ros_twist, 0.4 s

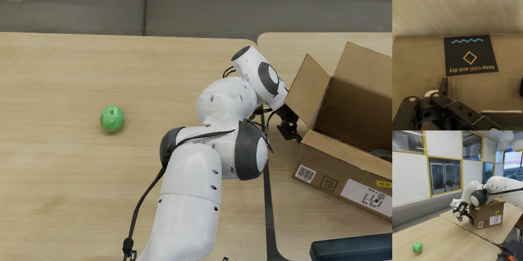R 676 -329 85, -24 -66 -71, 93 -38 4, 89. Camera -196 -58 1300, 57 5 -82, 9 -100 0

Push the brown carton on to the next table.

twist: {linear: {x: 0.000, y: 0.000, z: 0.001}, angular: {x: 0.00, y: 0.00, z: 0.00}}
gripper: {position: 0.089}
